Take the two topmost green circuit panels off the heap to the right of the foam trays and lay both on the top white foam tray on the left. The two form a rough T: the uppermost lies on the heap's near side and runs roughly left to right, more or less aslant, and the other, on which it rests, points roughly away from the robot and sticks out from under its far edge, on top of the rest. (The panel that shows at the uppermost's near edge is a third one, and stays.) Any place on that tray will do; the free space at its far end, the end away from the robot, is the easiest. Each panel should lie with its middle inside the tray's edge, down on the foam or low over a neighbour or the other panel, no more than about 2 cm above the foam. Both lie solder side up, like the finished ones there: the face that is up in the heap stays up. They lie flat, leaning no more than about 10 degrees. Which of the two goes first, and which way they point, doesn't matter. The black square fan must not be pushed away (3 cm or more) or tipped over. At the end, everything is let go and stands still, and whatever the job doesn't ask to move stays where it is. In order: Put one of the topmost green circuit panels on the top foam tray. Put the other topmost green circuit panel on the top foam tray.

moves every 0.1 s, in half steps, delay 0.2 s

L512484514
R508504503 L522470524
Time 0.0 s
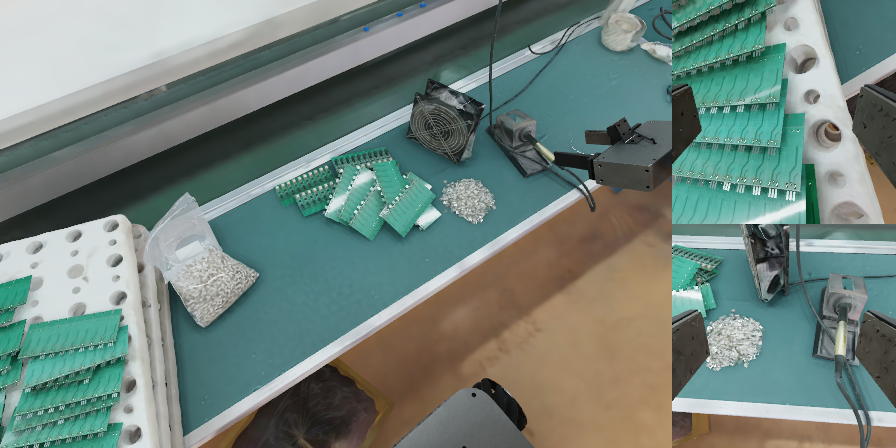C560 R606652379454562563581501558078e692628259 L428652249466582546593535506078e471636139

R508504503 L542462551501504498500
R504502501 L557464567501508498500
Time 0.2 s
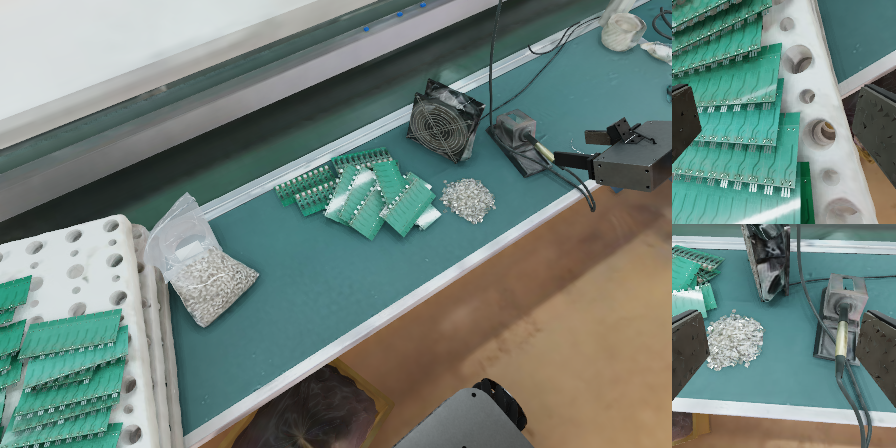C560 R606652379454562563581501558078e692628259 L430649251466582546593535506078e469637143

L569476581503512500500
L578490590503514500500
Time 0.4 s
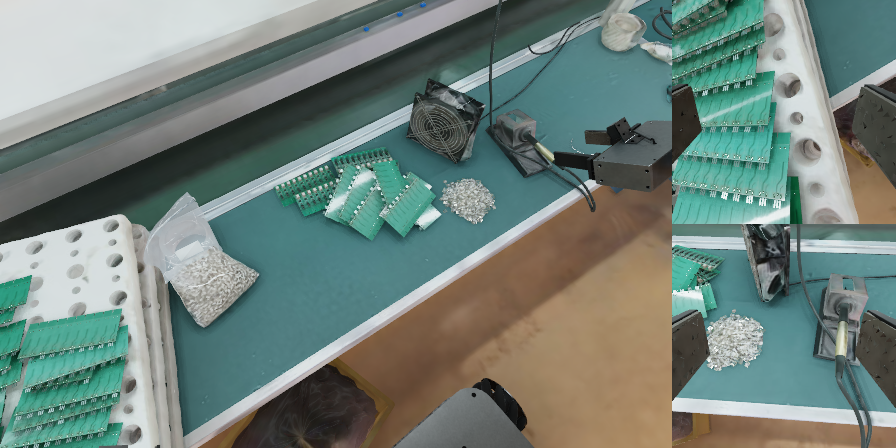C560 R606652379454562563581501558078e692628259 L436645257468582547594535504078e465640152

L582498594501514498500
L582498594501516498500
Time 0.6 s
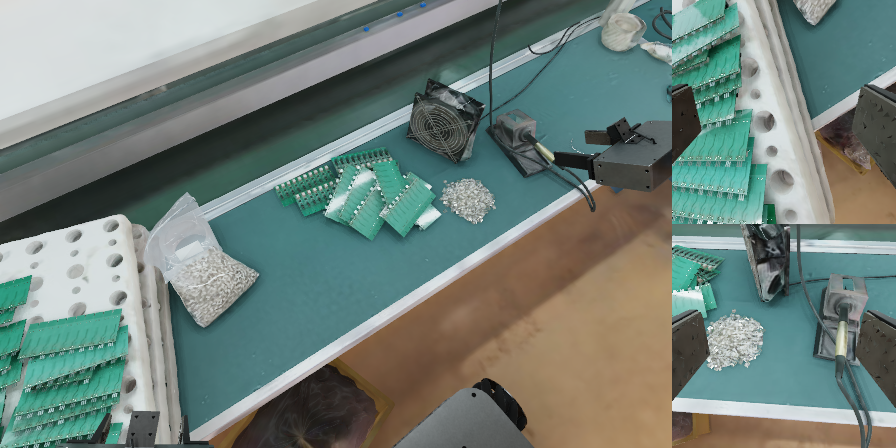C560 R606652379454562563581501558078e692628259 L444644267470581550594535499078e463642162

L582500594503518500500
L582500594504518498500
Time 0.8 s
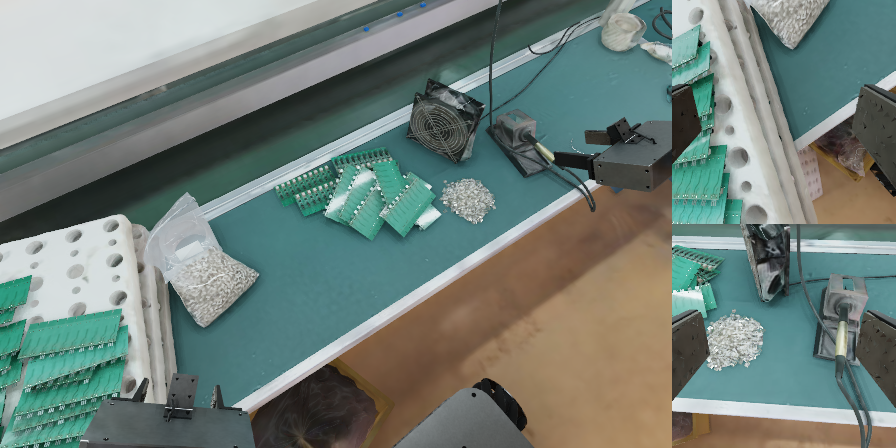C560 R606652379454562563581501558078e692628259 L455644279475581552594534492078e463644174

L582504591502518497500
L582506591502518497500
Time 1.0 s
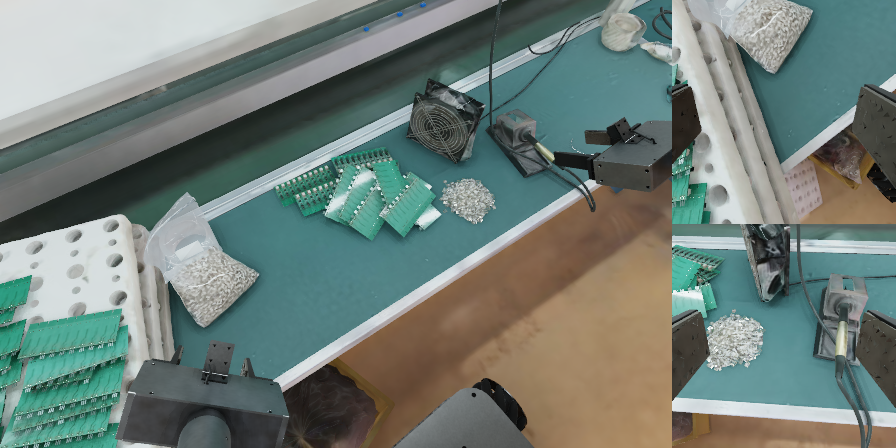C560 R606652379454562563581501558078e692628259 L463644288478581555593534486078e464644183

L584512592502518497500
L584516592502518497500
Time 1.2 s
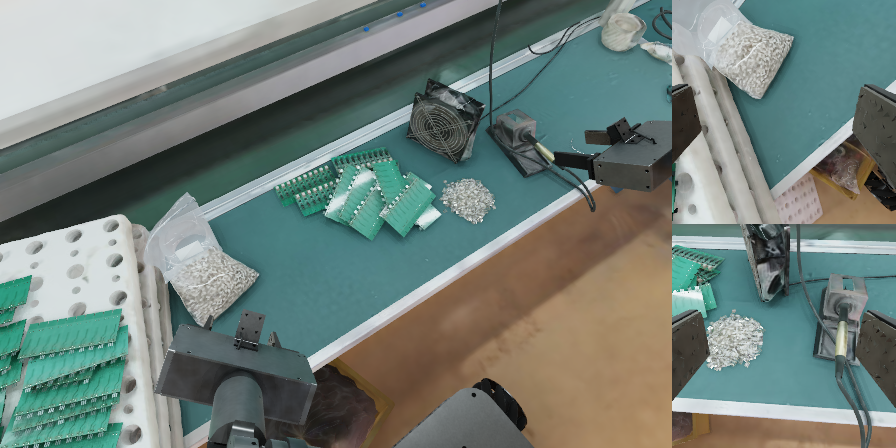C560 R606652379454562563581501558078e692628259 L472645298483581557592534480078e466644191

L582520591503518500500
L582524588503520500500
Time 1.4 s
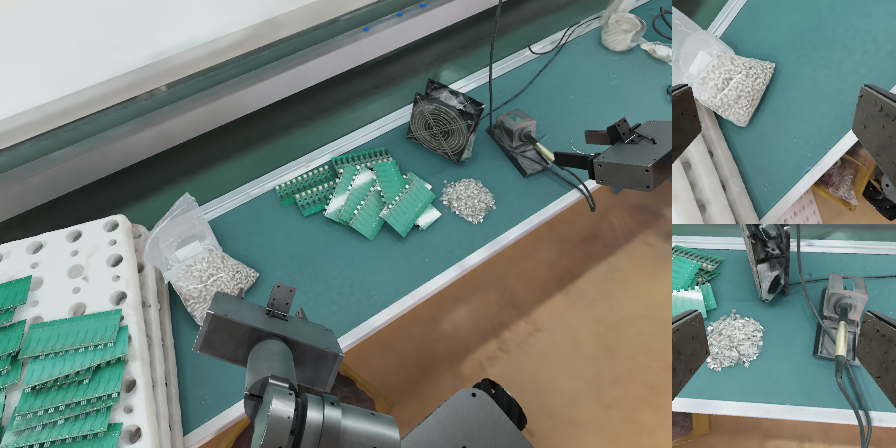C560 R606652379454562563581501558078e692628259 L479646305486580558591533476078e467644196

L583530586502520497500
L580532587502518497500
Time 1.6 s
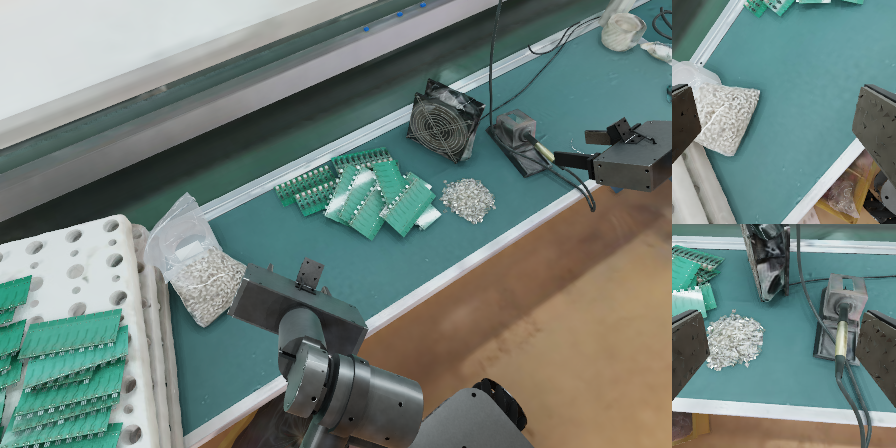C560 R606652379454562563581501558078e692628259 L489650317492579560589533468078e469643203

L580532587501518498500
L581532585501518498500
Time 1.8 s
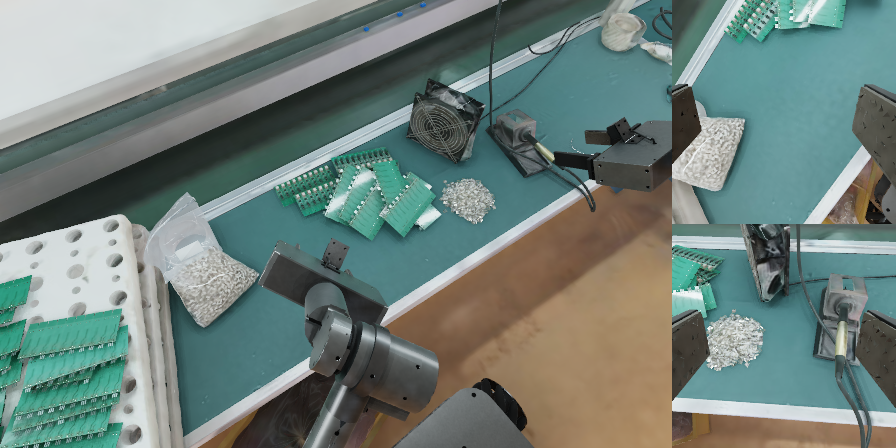C560 R606652379454562563581501558078e692628259 L496652324496579561587533464078e471642207

L583532586502518497500
L582534588502518497500
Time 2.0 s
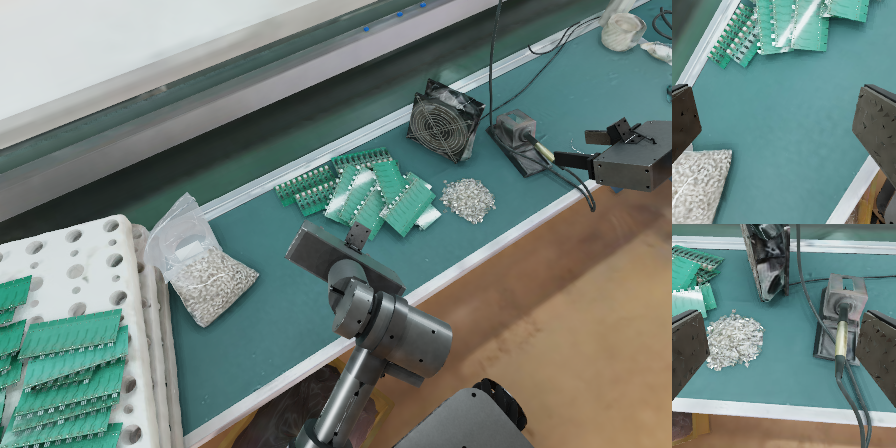C560 R606652379454562563581501558078e692628259 L507657335502578562584533457078e474640215

L580534587501516498500
L581532585501516498500
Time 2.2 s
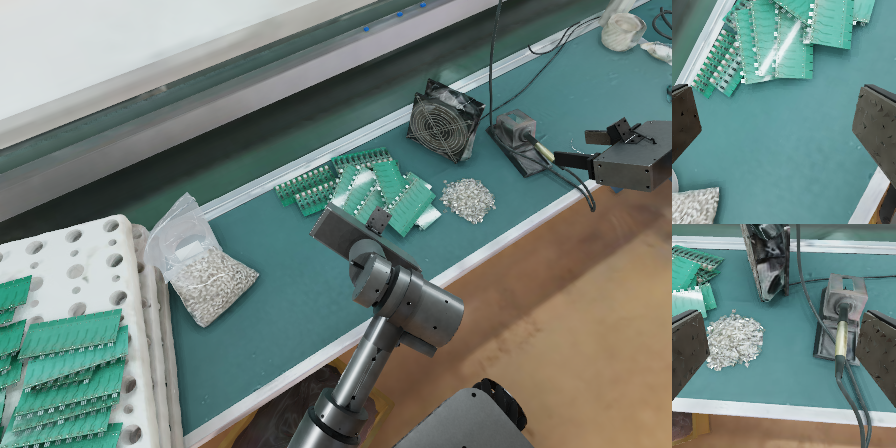C560 R606652379454562563581501558078e692628259 L515661345506578562581532451078e477638221

L580534584501514498500e512458571
L575540583501512498500e511452573
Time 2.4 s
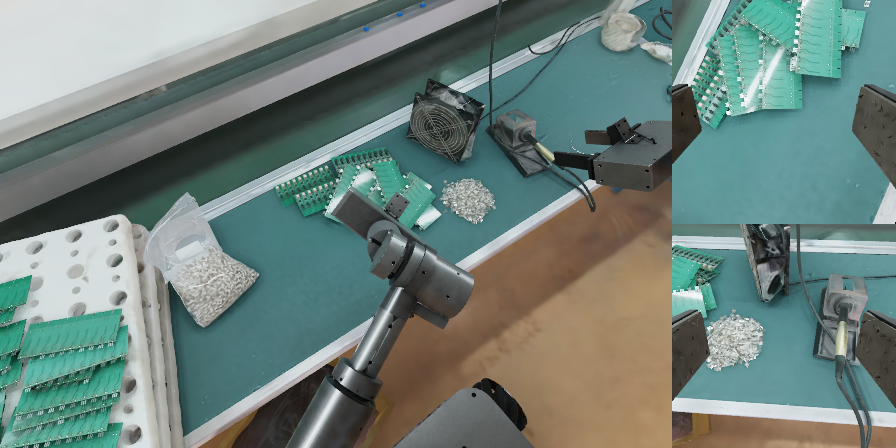C560 R606652379454562563581501558078e692628259 L522664351509578562579533447078e479635227

L554548568503510500500
L541552553503508500500
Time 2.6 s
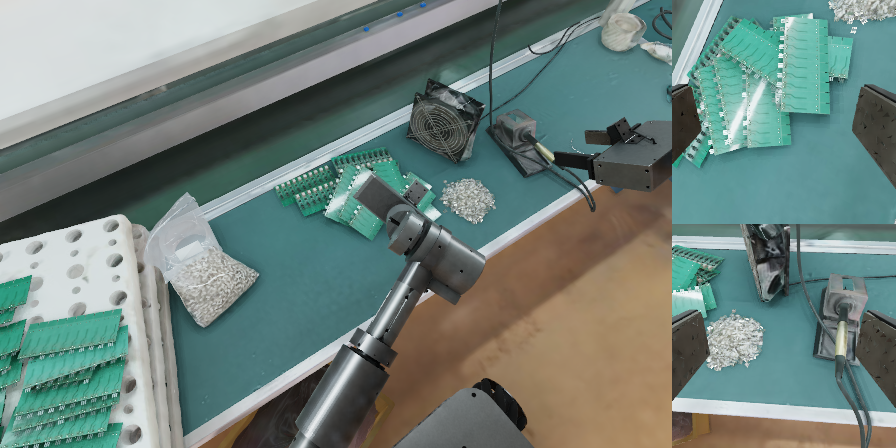C560 R606652379454562563581501558078e692628259 L531669362514577562576532443078e481630235

L518550526
L501544508e492488511
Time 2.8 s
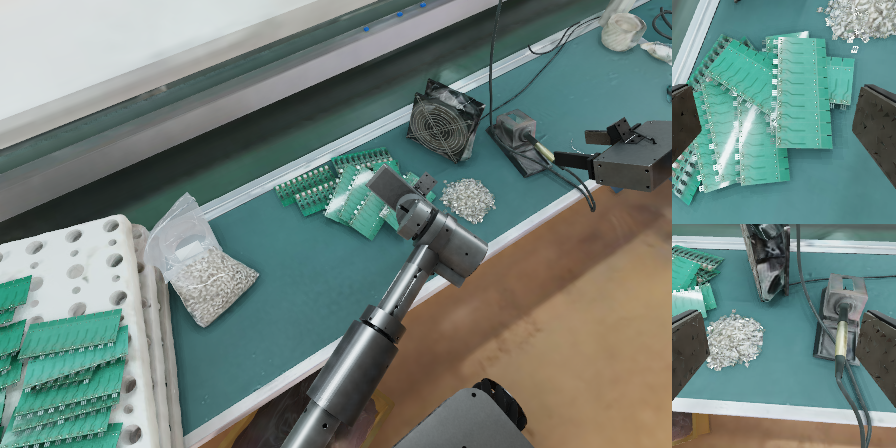C560 R606652379454562563581501558078e692628259 L534673366515576563575533442078e482628237

L496526502e486490509
L496508502
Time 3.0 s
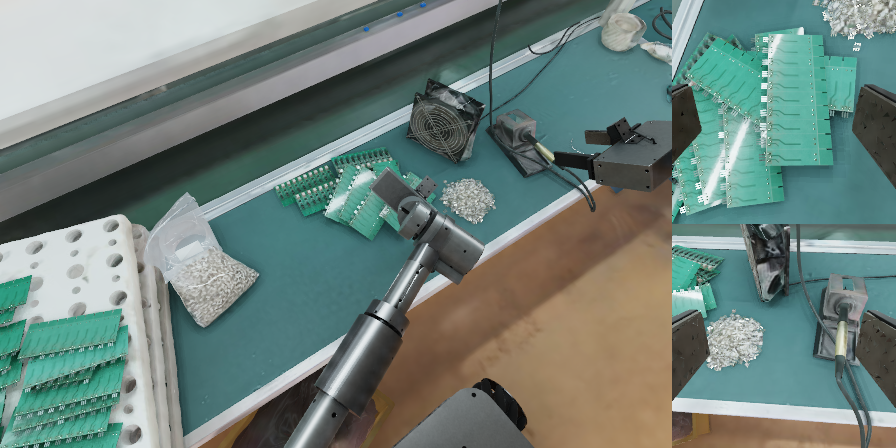C560 R606652379454562563581501558078e692628259 L536678367516576562574532441078e482627239

hold
hold
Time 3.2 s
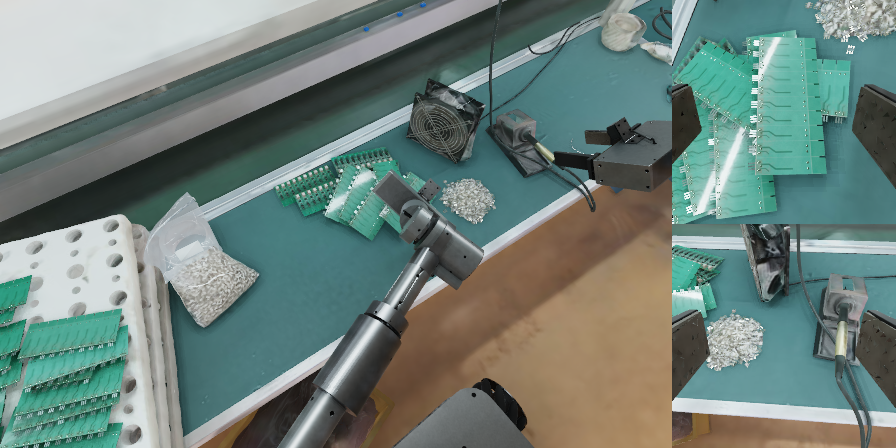C560 R606652379454562563581501558078e692628259 L536678367516576562574533441078e482626239

hold
hold
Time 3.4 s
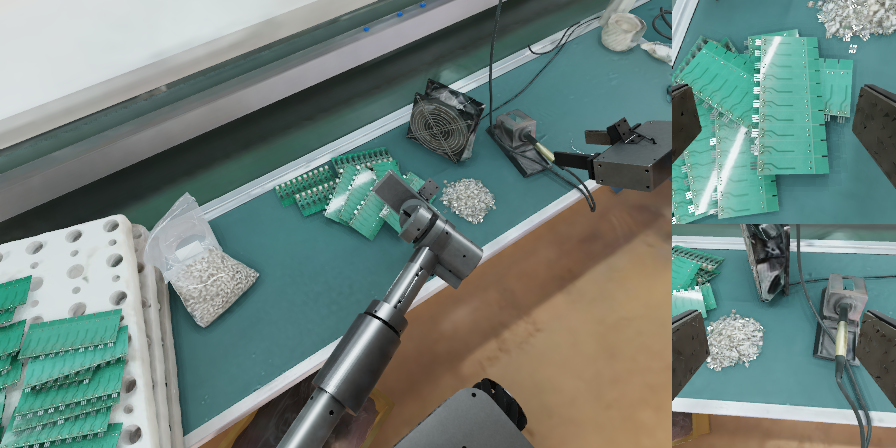C560 R606652379454562563581501558078e692628259 L536679367516576562574532441078e482626239

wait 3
L498516499
L498532499
L497544500
L496552499500498500500e497498500
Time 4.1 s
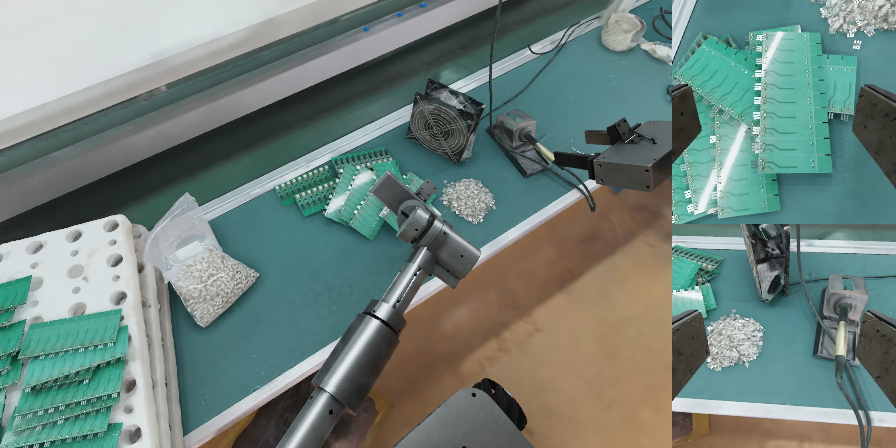C560 R606652379454562563581501558078e692628259 L534683368516576562574532442078e482627238

L492548501e492496504
L488542503
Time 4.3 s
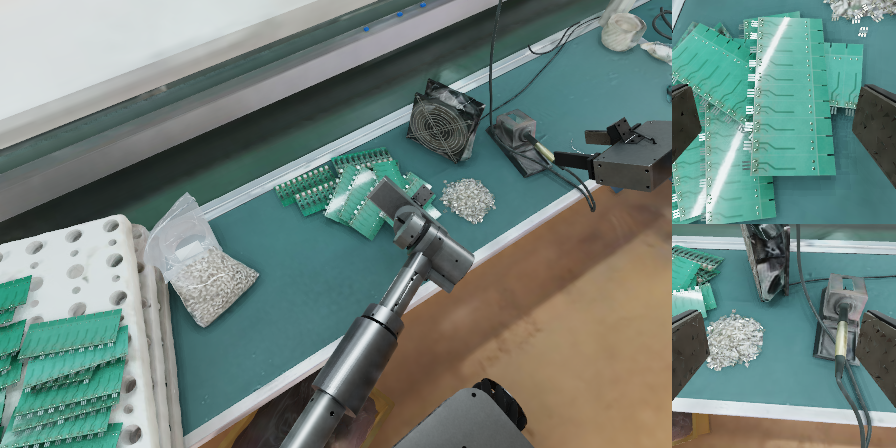C560 R606652379454562563581501558078e692628259 L535687368515576563575533442078e482627238

L488532503
L493524502
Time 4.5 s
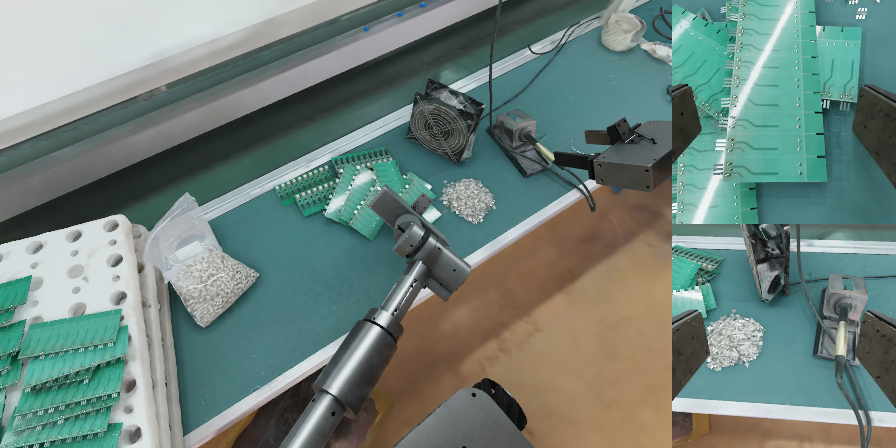C560 R606652379454562563581501558078e692628259 L534692368516577562575532442078e482627239

L496512502500500503495
L499502502499500502495e494494505
